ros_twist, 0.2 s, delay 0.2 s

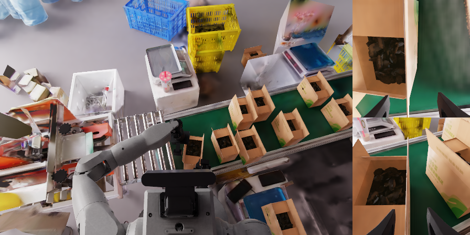R 398 -139 186, 90 -12 -43, -14 -99 -2, 35. L 503 -26 206, 0 -18 -98, 12 98 -18, 51. Camera 23 3 1418, 47 0 -88, -1 -100 -1

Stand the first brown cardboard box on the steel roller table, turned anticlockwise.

right_twist: {linear: {x: 0.040, y: -0.001, z: -0.050}, angular: {x: 0.00, y: 0.00, z: 0.00}}
right_gripper: {position: 0.035}
left_twist: {linear: {x: 0.024, y: -0.017, z: -0.086}, angular: {x: 0.02, y: 0.00, z: 0.00}}
left_gripper: {position: 0.051}
